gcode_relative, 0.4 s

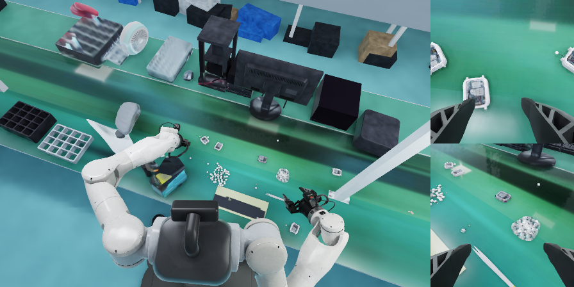R 254 -408 135, 75 30 -59, 39 -92 3, 82. L 555 137 54, 46 -9 -88, -19 -98 -1, 51. Camera -109 -44 1219, 49 -1 -87, 1 -100 2

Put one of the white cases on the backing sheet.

T2 G91 G1 X7.8 Y19.6 Z-1.7 A0.1 B-0.2 C5.2 S52.4
